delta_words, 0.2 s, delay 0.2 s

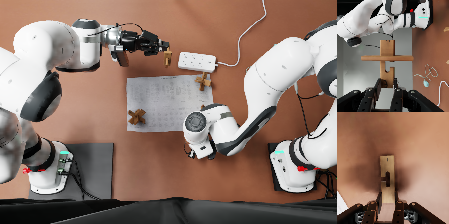R 138 1087 208, 12 99 -4, -35 0 -94, 27. L -1 790 540, 99 0 -17, 0 100 1, 27. Camera 1102, 1 94 33, 100 -1 0

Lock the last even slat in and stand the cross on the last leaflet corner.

R left 3 up 49 away 6 tipaway 0 close 26 L right 0 tipaway 0 close 27
